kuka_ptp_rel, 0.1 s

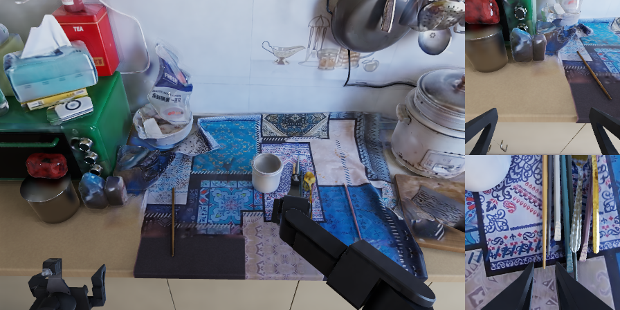R joints -52 22 64 -72 -57 -53 58, 587 -182 26, 45 -9 -89, -18 -98 1, 23. L joints -14 -17 16 123 24 -4 -44, 369 322 126, 94 -1 -35, 0 -100 2, 100. Camera -2 -21 872, 70 1 -71, 1 -100 1

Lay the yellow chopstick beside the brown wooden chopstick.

R: PTP_REL {A1 0.00, A2 0.00, A3 -0.01, A4 -0.06, A5 0.03, A6 -0.06, A7 0.03}
R: GRIP(23.8)
L: GRIP(99.3)
